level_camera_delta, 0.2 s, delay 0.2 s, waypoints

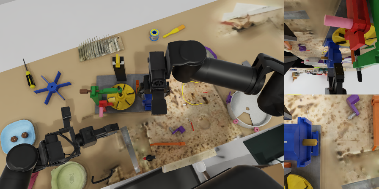R 43 715 276, -1 100 -1, -100 -1 -5, 81. L -106 717 140, 87 34 37, 33 -94 9, 28. Camera 822, 0 93 36, 100 0 0

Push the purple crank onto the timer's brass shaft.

R500500500500500500501 L500500499500499501501
